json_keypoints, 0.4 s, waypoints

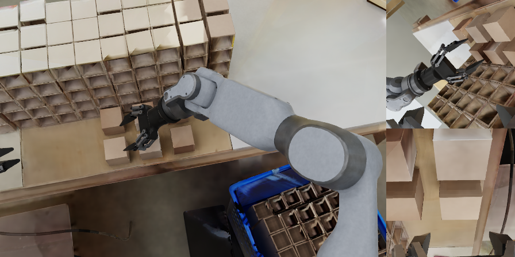R 592 92 122, 0 71 -71, -100 -1 -1, 70. L 533 316 275, 29 -91 -30, 60 42 -68, 86. Camera 193 -21 1136, 36 -6 -93, -18 -98 0
{"right": {"points": [592.3, 6.6, 206.9, 637.7, 91.9, 122.7, 547.3, 91.3, 121.9]}, "left": {"points": [498.3, 424.9, 311.4, 564.9, 338.0, 239.3, 501.3, 293.9, 310.9]}}

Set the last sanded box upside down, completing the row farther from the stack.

{"right": {"points": [591.0, -2.4, 240.7, 636.1, 83.0, 156.1, 545.2, 82.0, 155.5]}, "left": {"points": [498.3, 425.1, 311.2, 564.8, 338.2, 239.1, 501.2, 294.1, 310.8]}}
